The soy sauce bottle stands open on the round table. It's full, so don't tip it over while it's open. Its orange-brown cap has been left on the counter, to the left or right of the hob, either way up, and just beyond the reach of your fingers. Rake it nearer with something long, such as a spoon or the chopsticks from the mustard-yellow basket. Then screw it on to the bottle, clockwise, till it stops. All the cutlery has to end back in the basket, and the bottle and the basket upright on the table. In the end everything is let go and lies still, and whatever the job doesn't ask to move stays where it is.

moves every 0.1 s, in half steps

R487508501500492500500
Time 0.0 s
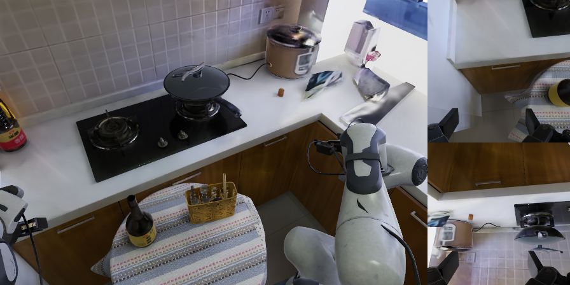C548 R600690421471554579406499466088e558638268 L378688334481588544593502537087e450645200

R473514501498486499500
R447528501496470500493
R428536501495460502493
R405548502493446501487
R391558504491436500493
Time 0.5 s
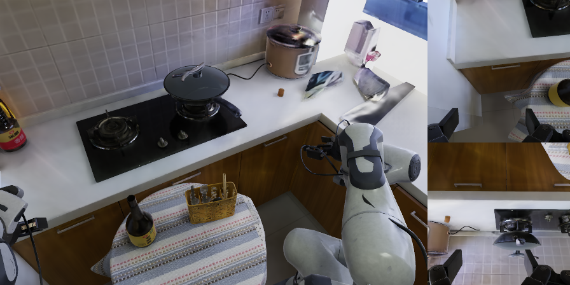C548 R588697420456556570415498448078e563634270 L378688334481588544593502537087e450645200

R381562506489428500487e580422590
R378564509487424499493e582414617
R379564512487424499486
R380566515487422499492
R379568516487422501486
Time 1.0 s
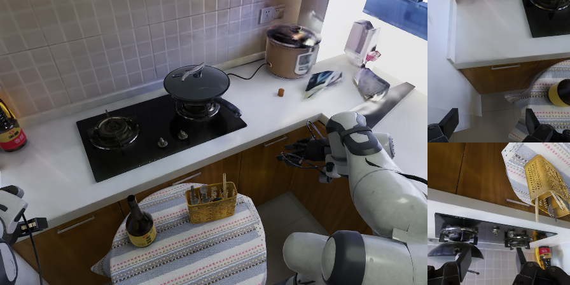C548 R562709419430559539448494415061e576622287 L378688334481588544593502537087e450645200

R379568516487422501493
R381570517487422501487
R382570515487422499493
R392564516489430500489
R403556516489436500495
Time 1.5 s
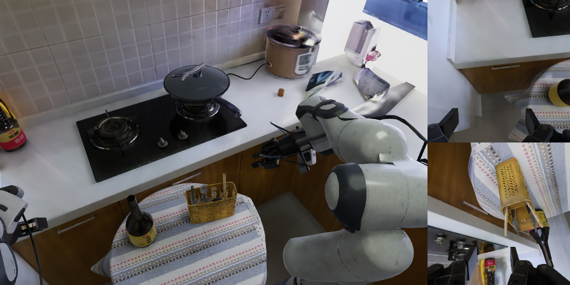C548 R539722420420561499491486401045e583615318 L378688334481588544593502537087e450645200

R426542513492450499493
R447530511494460499500
R472514509497474501500
R489502504500484500500
R502494501502490501500
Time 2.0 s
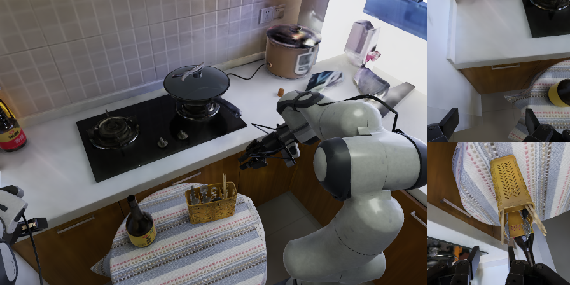C548 R530728422422560482509483402040e582617335 L378688334481588544593502537087e450645200

R503490497502492501500
R504490495500494500500
R504490495501494498500
R505492498
R505494498
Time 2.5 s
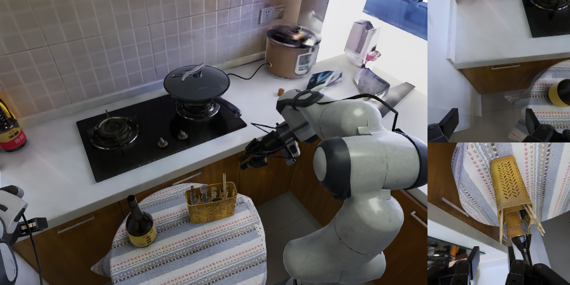C548 R530727422423560480512484402040e582617335 L378688334481588544593502537087e450645200

R503496497
R503498497
hold
hold
hold
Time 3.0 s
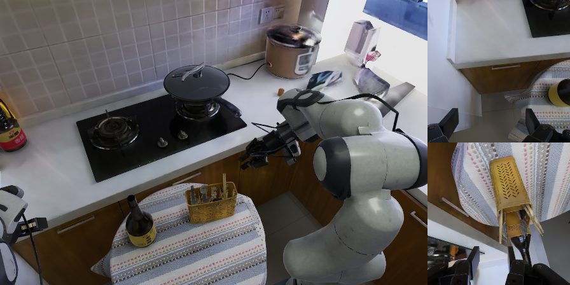C548 R530727422423561480513484402040e582617336 L378688334481588544593502537087e450645200

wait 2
R487506494
R476514489
R452532481497500501495
R433550475497502501495
R415566474497506501491
R404576475497508501495
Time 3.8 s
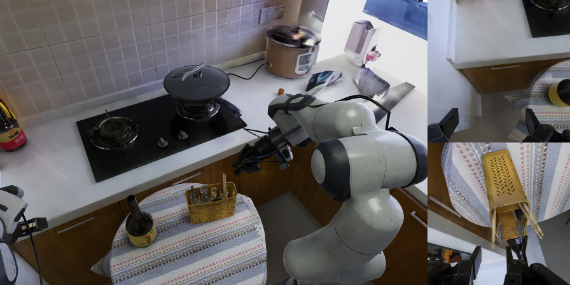C548 R522732417424560477515482403033e580617336 L378688334481588544593502537087e450645200

R418570483499506502493
R436558491501506503500
R462540503501506503500
R480526511503508503500
R487518514503508503500
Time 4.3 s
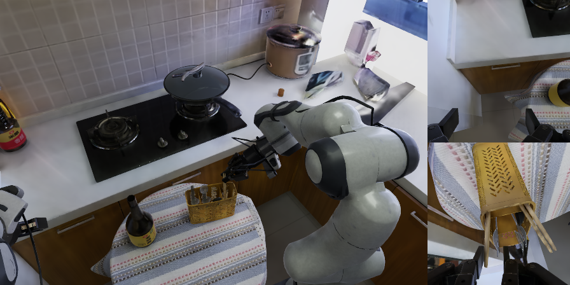C548 R513738413424560476515480403028e578618339 L378688334481588544593502537087e450645200

R489514515503508503500
R490514513503506503500
R490514513504506502500
R491514509
R494512504
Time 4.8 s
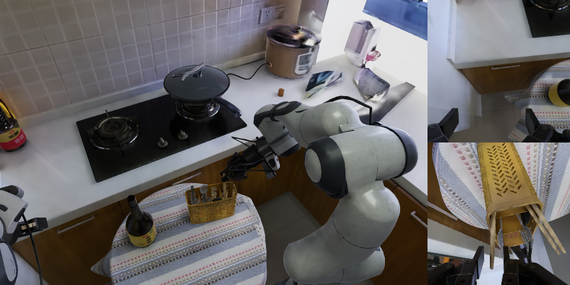C548 R512740415423560479513481403028e578618340 L378688334481588544593502537087e450645200

R496508500
hold
hold
R504496502
R502496501
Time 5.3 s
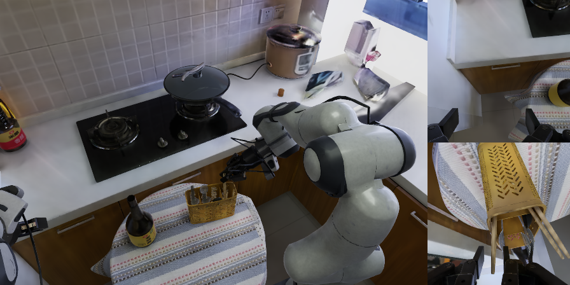C548 R512741415423560479512482402028e578618341 L378688334481588544593502537087e450645200

R502496501
R501496498
R501496498
R501496498
R501496498
R501496498
R501496498500500500472
R501496498500500500472
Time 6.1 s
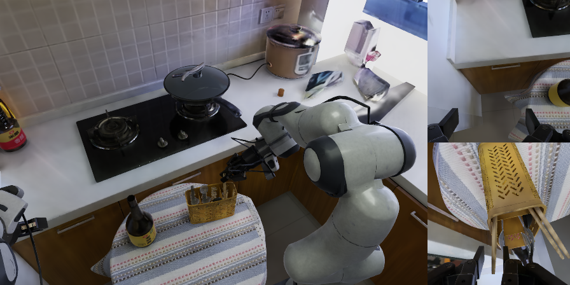C548 R512741415423560479512482402020e578618341 L378688334481588544593502537087e450645200

R501496498500500500473
R501496498500500500488
R501496498500500500495
R501498498499500502495
R501498498499500502495
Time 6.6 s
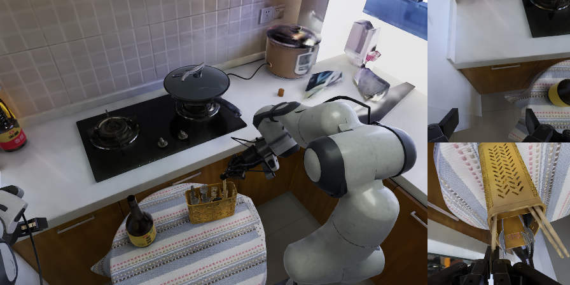C548 R512740415423560479512482402005e578618341 L378688334481588544593502537087e450645200

hold
hold
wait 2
R499488497
R498474499
R499440502
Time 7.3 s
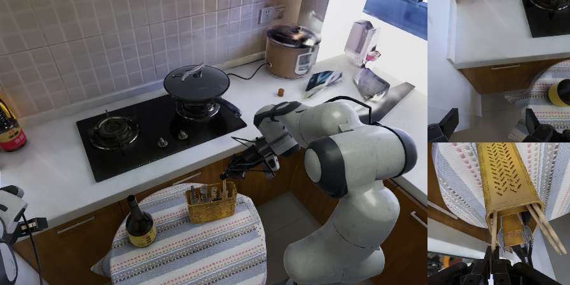C548 R512738415422559479513482402005e578618339 L378688334481588544593502537087e450645200

R500408504
R502368505
R506342507
R511326509499500493495
R515322511500500491495
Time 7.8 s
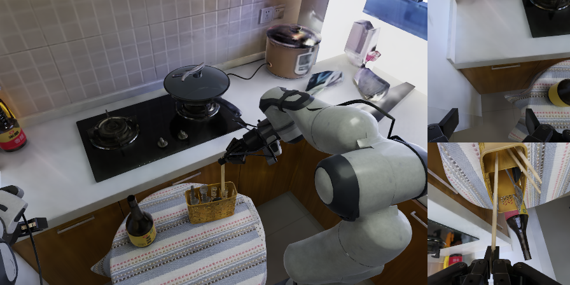C548 R510713415420557480513483402005e580616325 L378688334481588544593502537087e450645200

R524328524500500489495
R534336537500498489495
R557382573515494485495
R578424611530488481495
R592490637545482476495
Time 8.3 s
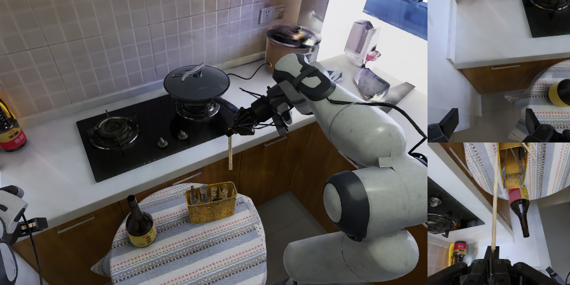C548 R517684424423562485515495401005e581615317 L378688334481588544593502537087e450645200

R597538652554476476495
R601574663558472473495
R603592668561470470495
R606592665561466466495
R610584662560464463495
